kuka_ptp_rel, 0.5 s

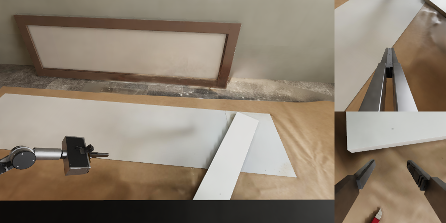R joints 67 -39 -110 -98 67 27 -45, 264 -342 83, 42 41 -81, 71 -70 1, 54. L joints -88 -43 126 -108 -64 38 40, 490 293 164, 33 -63 -70, -88 -47 0, 0. Torso joints 15. Base. Camera 143 -2 865, 66 0 -75, 0 -100 0

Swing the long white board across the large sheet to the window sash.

R: PTP_REL {A1 1.44, A2 0.05, A3 0.31, A4 0.85, A5 0.55, A6 1.66, A7 0.43}
R: GRIP(12.3)
